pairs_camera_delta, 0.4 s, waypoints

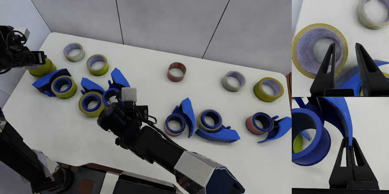R -49 15 620, -4 -53 85, 100 -3 3, 4. L -430 -166 711, 0 -29 96, 100 1 0, 30. Camera 690, 0 -42 -91

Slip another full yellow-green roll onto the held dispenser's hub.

R: position x=+0 y=+0 z=+0 grip=-4 | L: position x=+0 y=+18 z=+34 rotation rx=-0.2 ry=+0.5 rz=-0.2 grip=-1
